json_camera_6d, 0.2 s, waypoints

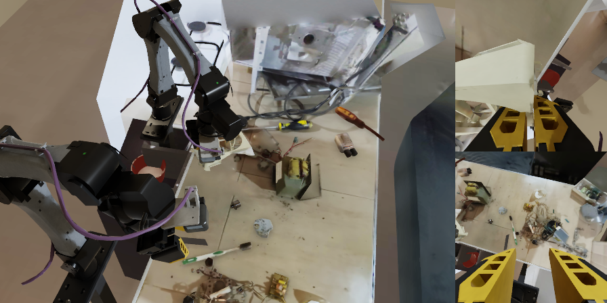R -83 166 809, 56 51 66, 3 78 -63, 44. L -74 -14 1255, -17 60 78, -96 8 -27, 5. Camera 1040, 1 -64 -77
{"right": {"position": [-0.083, 0.166, 0.809], "rotation": [0.829, -0.373, -0.416, 0.035, 0.778, -0.628], "gripper": 0.044}, "left": {"position": [-0.074, -0.014, 1.255], "rotation": [0.228, 0.796, -0.560, -0.959, 0.085, -0.269], "gripper": 0.005}}

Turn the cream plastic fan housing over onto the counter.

{"right": {"position": [-0.069, 0.132, 0.821], "rotation": [0.700, -0.605, -0.380, 0.281, 0.722, -0.632], "gripper": 0.030}, "left": {"position": [-0.069, -0.019, 1.231], "rotation": [0.079, 0.665, -0.743, -0.995, 0.003, -0.103], "gripper": 0.000}}
